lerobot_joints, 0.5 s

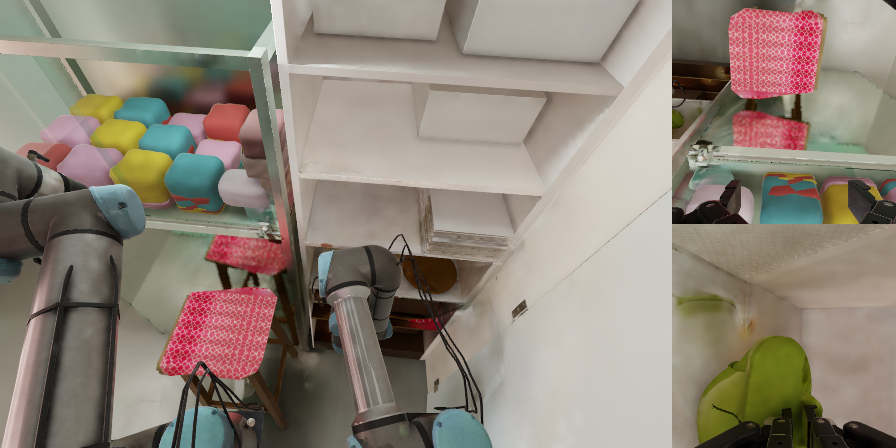R joints 102 -3 99 -255 -107 96, 630 -56 -200, 94 -9 -34, 34 -3 94, 12. L joints 108 -113 106 -109 -99 17, 379 471 402, 44 -1 -90, 2 100 0, 87. Camera -52 6 917, 64 -1 -77, 1 -100 2
{"right_j1.pos": 102.0, "right_j2.pos": -3.3, "right_j3.pos": 99.5, "right_j4.pos": -255.1, "right_j5.pos": -106.5, "right_j6.pos": 96.4, "right_grip.pos": 14, "left_j1.pos": 108.2, "left_j2.pos": -112.6, "left_j3.pos": 106.2, "left_j4.pos": -108.8, "left_j5.pos": -98.7, "left_j6.pos": 17.4, "left_grip.pos": 99}

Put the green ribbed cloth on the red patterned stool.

{"right_j1.pos": 106.7, "right_j2.pos": -11.6, "right_j3.pos": 118.8, "right_j4.pos": -260.7, "right_j5.pos": -108.8, "right_j6.pos": 99.0, "right_grip.pos": 0, "left_j1.pos": 108.2, "left_j2.pos": -112.6, "left_j3.pos": 106.2, "left_j4.pos": -108.8, "left_j5.pos": -98.7, "left_j6.pos": 17.4, "left_grip.pos": 99}
